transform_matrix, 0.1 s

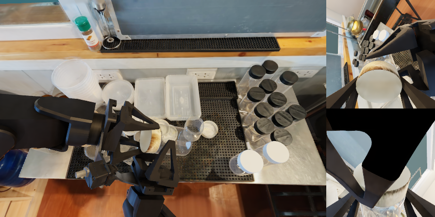R 510 -150 243, 83 -31 46, -56 -45 70, 62. L 511 -120 261, 2 -87 -50, -53 41 -74, 59. Camera 416 -168 576, 45 5 -89, 3 -100 -4
right matrix: 0.009 -0.557 0.831 0.510 0.834 -0.455 -0.313 -0.150 0.552 0.695 0.460 0.243; gripper: 0.062
left matrix: -0.850 -0.526 0.020 0.511 -0.277 0.414 -0.867 -0.120 0.448 -0.743 -0.497 0.261; gripper: 0.059

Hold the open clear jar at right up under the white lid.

right matrix: 0.009 -0.556 0.831 0.508 0.834 -0.454 -0.312 -0.151 0.551 0.696 0.460 0.242; gripper: 0.082
left matrix: -0.850 -0.526 0.018 0.510 -0.274 0.413 -0.869 -0.121 0.449 -0.744 -0.495 0.263; gripper: 0.046
